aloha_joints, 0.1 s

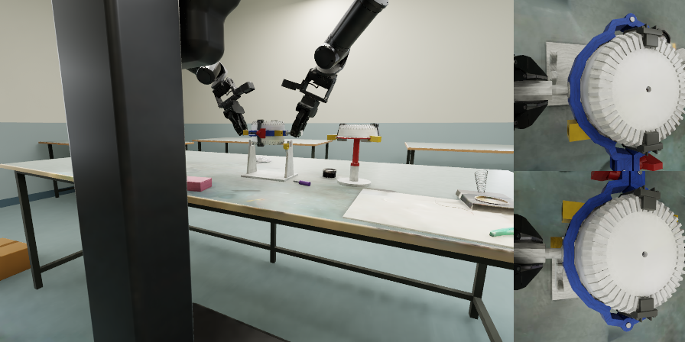R joints 83 -141 -53 -97 -59 22 31, 461 -117 182, 1 42 -91, 100 -2 0, 21. L joints 88 137 59 -94 51 22 -39, 467 127 184, -2 -45 -89, -100 3 0, 21. Camera -479 -451 212, 87 47 -18, 47 -88 0
[1.535, 2.390, 1.035, -1.635, 0.882, 0.381, -0.677, 0.20, 1.451, -2.456, -0.923, -1.685, -1.025, 0.391, 0.545, 0.20]

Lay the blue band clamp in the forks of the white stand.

[1.554, 2.422, 1.042, -1.553, 0.873, 0.346, -0.708, 0.00, 1.472, -2.493, -0.933, -1.610, -1.023, 0.370, 0.574, 0.00]
